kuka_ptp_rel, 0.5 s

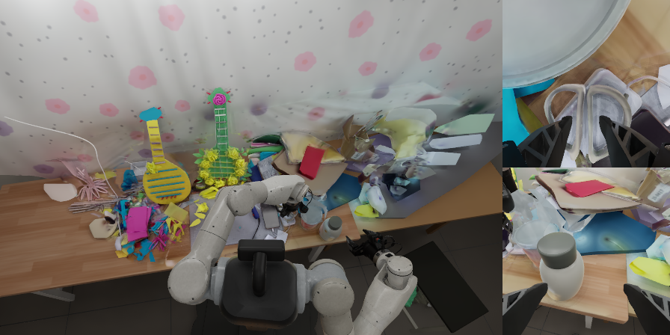R joints -128 -75 150 -121 7 29 73, 253 -410 155, 75 31 -58, 38 -93 0, 82. L joints 175 110 -135 -54 -50 22 -54, 407 -141 48, 0 0 -100, -81 58 0, 29. Camera -153 11 1331, 53 2 -85, 3 -100 -1

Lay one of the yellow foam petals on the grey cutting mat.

L: PTP_REL {A1 -18.26, A2 -10.11, A3 -6.04, A4 -18.09, A5 -1.70, A6 -0.50, A7 -4.54}
L: GRIP(36.5)
